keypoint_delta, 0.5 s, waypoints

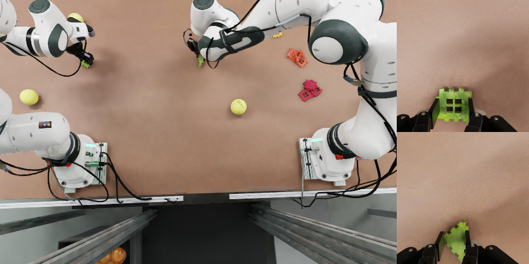R 14 1030 593, 0 100 1, 88 1 -48, 33. L -521 1035 577, 0 100 -1, 88 0 -48, 44. Camera 1052, 0 97 22, 100 0 0

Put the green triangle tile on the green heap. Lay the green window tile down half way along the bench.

R631451499530501483473501515 L574445502465501521535500482
